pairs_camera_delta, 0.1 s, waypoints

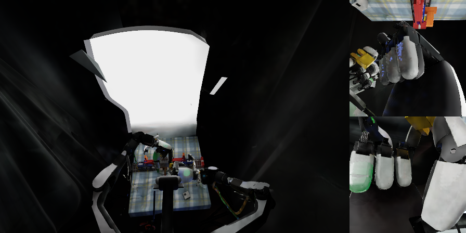R -20 303 1022, -65 39 66, 74 11 66, 22, tips 53 102 64, 60 55 69, 27 85 -6, 44 78 -15, 57 75 -29. L -64 287 1063, 39 87 -29, 74 -12 66, 65, tips 35 -118 75, 40 -30 83, 19 -77 4, 34 -75 -9, 48 -74 -22. Camera 1183, -3 -64 -77

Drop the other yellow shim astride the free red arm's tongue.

R: position x=-2 y=-2 z=-6 rotation rx=+1.0 ry=-1.6 rz=-0.3 grip=-16 thumb thumb_x=+0 thumb_y=+0 thumb_z=+0 index index_x=+0 index_y=+0 index_z=+0 middle middle_x=+0 middle_y=+0 middle_z=+0 | L: position x=+3 y=+0 z=+0 rotation rx=-5.6 ry=-0.7 rz=-1.4 grip=+6 thumb thumb_x=+0 thumb_y=+1 thumb_z=+0 index index_x=+0 index_y=-1 index_z=+0
